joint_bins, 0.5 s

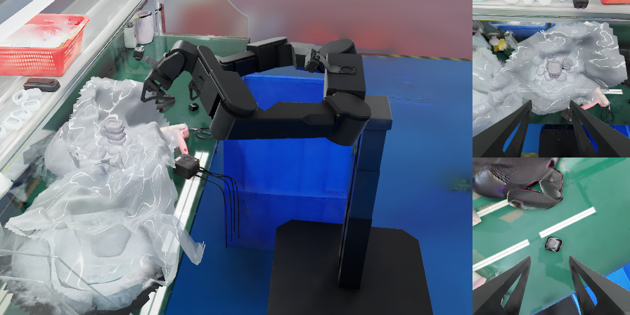R joints -67 47 72 -92 -72 -69 64, 545 -343 79, 43 -20 -88, -43 -90 0, 62. L joints 109 -35 -89 93 88 59 -71, 571 191 360, 64 1 -77, 2 -100 1, 61. Camera 103 1563 1107, 12 -82 -56, -99 -15 0

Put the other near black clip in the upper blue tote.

147 118 115 160 124 152 103 162 128 128 128 128 128 128 128 158
